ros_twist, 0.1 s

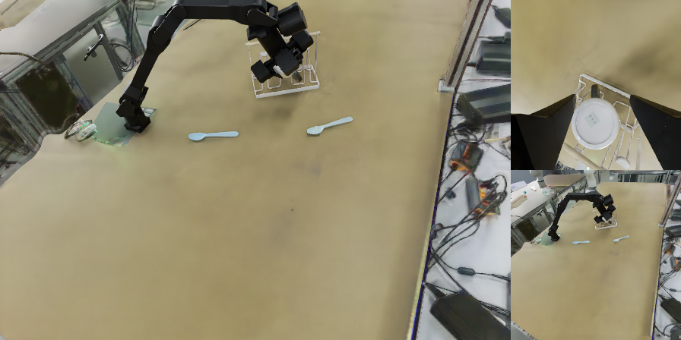R 455 248 155, 17 45 -87, -65 -62 -45, 66. Camera 799 -608 766, -34 56 -76, 91 41 -10

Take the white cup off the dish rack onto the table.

twist: {linear: {x: 0.023, y: 0.038, z: -0.040}, angular: {x: 0.04, y: 0.06, z: -0.13}}
gripper: {position: 0.066}
